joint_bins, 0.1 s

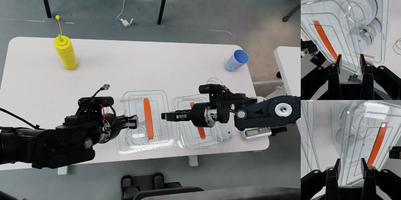R joints 107 -13 -38 104 -8 -5 -5, 320 10 202, 23 57 -79, -22 82 53, 42. L joints -94 48 45 -119 41 12 4, 312 149 203, 38 -53 -76, 17 85 -51, 42. Camera 138 200 851, 34 -18 -92, -7 -98 17

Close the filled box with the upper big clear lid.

127 133 130 123 129 129 127 115 129 131 130 130 129 127 126 116
